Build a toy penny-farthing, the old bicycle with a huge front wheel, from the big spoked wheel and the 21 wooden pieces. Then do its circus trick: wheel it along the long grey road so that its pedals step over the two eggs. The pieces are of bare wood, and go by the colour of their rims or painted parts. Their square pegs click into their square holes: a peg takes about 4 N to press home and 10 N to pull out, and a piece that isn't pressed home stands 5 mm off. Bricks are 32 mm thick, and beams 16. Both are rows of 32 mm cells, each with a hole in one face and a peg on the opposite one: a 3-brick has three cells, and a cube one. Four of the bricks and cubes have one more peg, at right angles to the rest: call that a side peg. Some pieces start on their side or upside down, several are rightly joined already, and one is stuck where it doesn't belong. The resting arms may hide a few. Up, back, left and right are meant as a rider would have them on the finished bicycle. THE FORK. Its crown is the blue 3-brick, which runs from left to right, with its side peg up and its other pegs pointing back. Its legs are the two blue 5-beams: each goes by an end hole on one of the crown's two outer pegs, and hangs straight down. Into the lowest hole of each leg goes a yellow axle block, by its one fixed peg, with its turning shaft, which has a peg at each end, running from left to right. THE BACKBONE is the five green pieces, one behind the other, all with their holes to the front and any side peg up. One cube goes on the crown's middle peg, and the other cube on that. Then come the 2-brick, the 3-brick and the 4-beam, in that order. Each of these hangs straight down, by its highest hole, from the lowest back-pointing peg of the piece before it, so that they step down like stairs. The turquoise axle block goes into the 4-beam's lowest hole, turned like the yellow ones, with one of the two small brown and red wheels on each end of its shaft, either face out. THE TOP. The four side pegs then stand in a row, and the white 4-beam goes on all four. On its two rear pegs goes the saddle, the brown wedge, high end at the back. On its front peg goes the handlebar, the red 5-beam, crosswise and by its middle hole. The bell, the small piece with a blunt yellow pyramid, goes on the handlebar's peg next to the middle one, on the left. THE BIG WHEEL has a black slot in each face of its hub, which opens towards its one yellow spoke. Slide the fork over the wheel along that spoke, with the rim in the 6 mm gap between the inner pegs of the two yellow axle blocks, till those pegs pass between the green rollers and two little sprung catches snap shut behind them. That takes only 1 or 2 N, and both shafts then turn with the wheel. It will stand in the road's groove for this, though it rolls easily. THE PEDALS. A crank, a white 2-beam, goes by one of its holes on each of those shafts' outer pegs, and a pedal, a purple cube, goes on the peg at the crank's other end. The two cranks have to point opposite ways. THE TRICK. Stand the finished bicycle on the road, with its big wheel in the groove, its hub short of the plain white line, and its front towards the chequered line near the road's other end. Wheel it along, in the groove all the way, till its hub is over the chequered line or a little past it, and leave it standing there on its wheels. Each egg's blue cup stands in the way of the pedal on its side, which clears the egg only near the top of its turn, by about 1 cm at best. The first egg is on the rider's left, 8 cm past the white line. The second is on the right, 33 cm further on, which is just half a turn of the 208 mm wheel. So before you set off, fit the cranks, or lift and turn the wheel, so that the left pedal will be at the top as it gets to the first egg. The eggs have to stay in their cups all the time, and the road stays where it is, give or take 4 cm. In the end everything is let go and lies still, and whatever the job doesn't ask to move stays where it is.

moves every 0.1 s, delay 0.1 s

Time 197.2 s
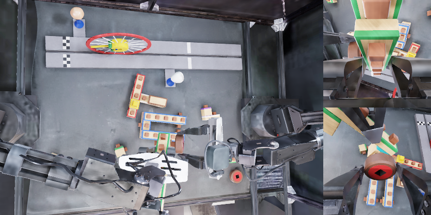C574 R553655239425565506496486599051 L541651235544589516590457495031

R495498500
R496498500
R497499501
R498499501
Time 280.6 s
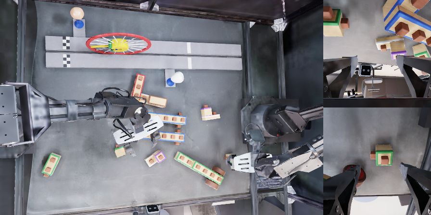C574 R628705217500600499600500501063 L536701231525578443407504464060

R504501502 L450520514489505500500
R504500502 L469519502492502501500
R504500502 L484518493495500501500
R503500501 L492514491497500502500
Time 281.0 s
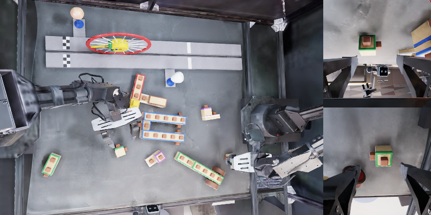C574 R629705218500600499600500501063 L522706236524572435405503468060

R502499500 L494511493498501503500
L495508497
L495507497
L496506498
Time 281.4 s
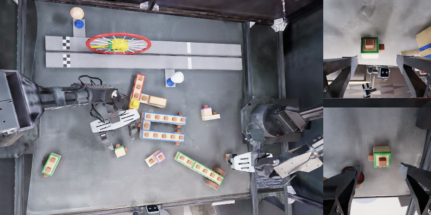C574 R629705218501600500600499501063 L521708235524571434405502468060

L496506498
L496504498
L497502498
L498501499
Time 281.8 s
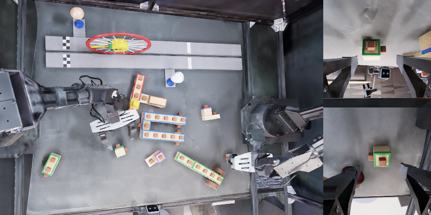C574 R629705218501600499600499501063 L520709234523571433405501469060

L498501499
hold
hold
hold
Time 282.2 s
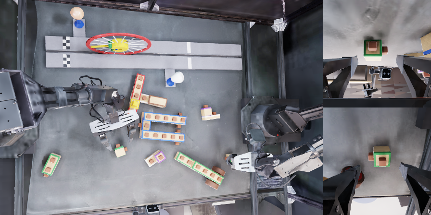C574 R629705218501600499600499501063 L520709234522571433405500469060

hold
R500510500 L502508493
R500521500500500501500 L505515487
R500526500 L506517483501500499500
R500525500 L506516484
R500516501 L504510491
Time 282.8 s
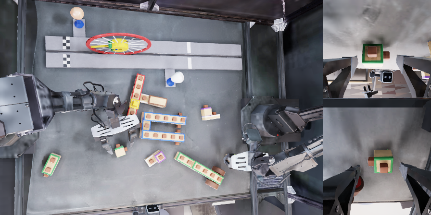C574 R629711217499600499600501501063 L521714229522571433405501469060

R501509501 L502505497
R501504501 L500503498
R501502502 L499504498
R501502502501500500460 L499504498500501500460
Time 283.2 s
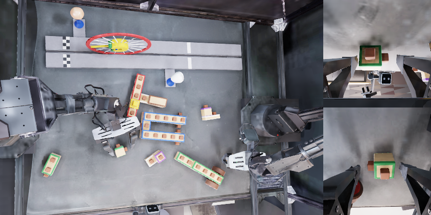C574 R629714217499600499600501501063 L522714229523571434405501468060

R501502501501500500460 L499504498500500500460
R501501501501500500460 L499504498500501501460
R501501500500499500460 L499504498500501500460
R501501500500499500460 L498504498500501500460
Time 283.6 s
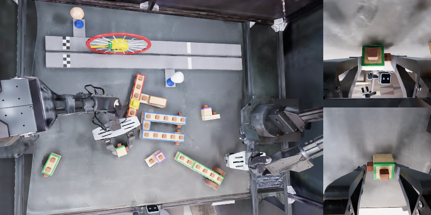C574 R629714218499600500600501501042 L523714229524571434405501468042

R501501500500500500460 L498503498500501500460
L498504498
L499504498
L499504498
L498504498
L498503498
L498504498
L498504498
L498504498
L498504498
L498504498
L498504498
L498504498
L498504498
L498504498
R500488500 L498491498
R499475500 L498478498
R480463503500504501490 L491458509507507494490
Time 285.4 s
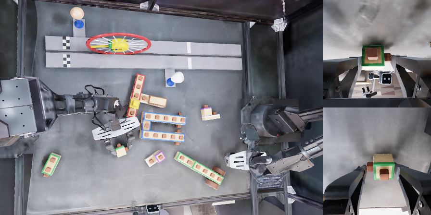C574 R630713218500600501600500501042 L522714228522571433405500469042

R459457505499508502490 L485443520514513486490
R441461512498511502490 L478442530521517480490
R432466517498511502490 L474448537525518478490
R430474523499511501490 L474452539529518478490
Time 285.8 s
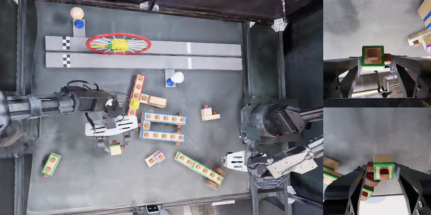C574 R617701220500600501600500494042 L515696234523579443403519487042

R430479528500510500490 L475453539531518478490
R431486533501508499490 L475455538532517479490
R431490537501507498490 L476455539533516479490
R431492537500505498490 L475456539534513480490
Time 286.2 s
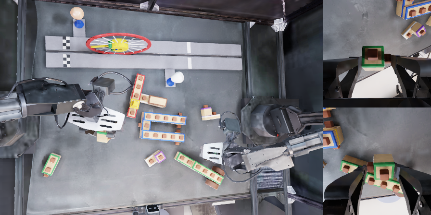C574 R594696229503600502599498484042 L506680246534588468411542521042

R430492536499503499490 L475457538534512481490
R428493534499501501490 L477461533531510483490
R428493533499499502490 L479466529528509485490
R429492532499497504490 L484473523522506489490
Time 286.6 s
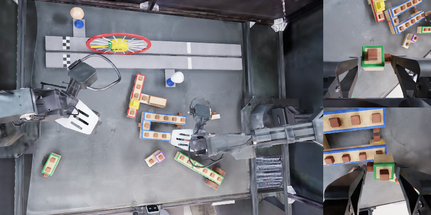C574 R570697239507600502598494483042 L496665257550587496426545550042

R431491532499497506490 L488478519518504492490
R439494529499497506490 L495487512511502495490
R447497527499497506490 L500494507506501498490
R465502519499499506490 L502497504
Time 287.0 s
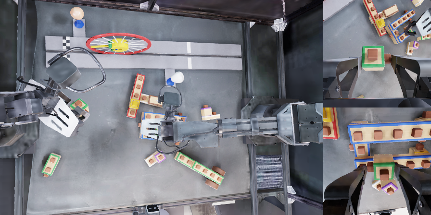C574 R549699247505600500599495489042 L491659262557582509432541561042

R481508513500501505490 L503498503
R489501508500501504490 L503498502
R492496506500501504490 L504498502
R493496506500501503490 L504497502
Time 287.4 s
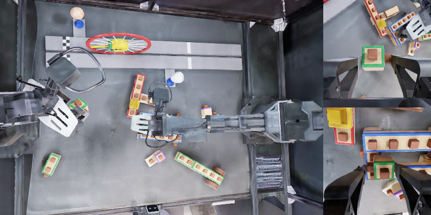C574 R544702249503600500599497490042 L490659262557582510432540561042

R494496506 L503497501
R495496505 L502497501
R494495506 L502497501
R494495506 L501498500
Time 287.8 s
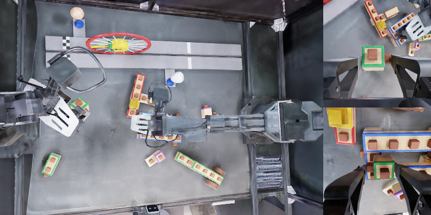C574 R544702249502600500599498490042 L491658263557581511432539562042

R495496505
R495496505
R494495505
R494495505
R495496505
R495496505
R491495506500501503490
R486493507501502504490
R484492507501502505490
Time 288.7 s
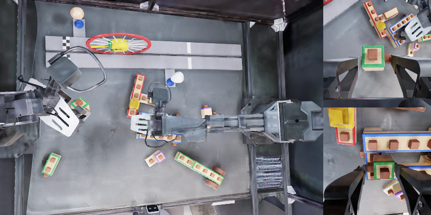C574 R543702250502600500599498490042 L491658263557581511432540562042

R483491507501502505490
R487491507501503505490
R490490507501502504490
R493491506500502503490
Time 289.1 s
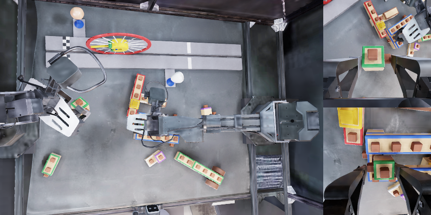C574 R540703250500600501599500489042 L491658263557581511432540562042

R493490506500501503490
R494491505500501503490
R494491506500502503490
R494490506500502504490
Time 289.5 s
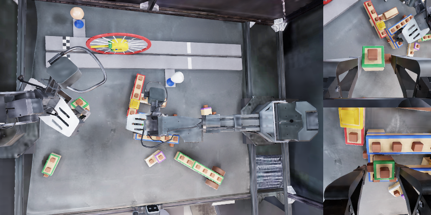C574 R540703250500600501599500489042 L491658263557581511432540562042

R494490505500501503490
R496491504
R498493503
R499494501
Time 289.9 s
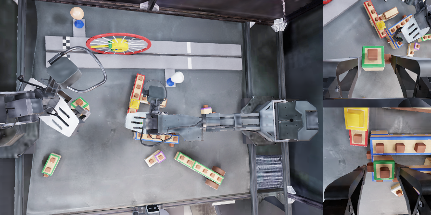C574 R538702251499600501599502488042 L491658263557581511432540562042

R500496500
R500496500
R499496500
R499496500
R499496500
R500497500
hold
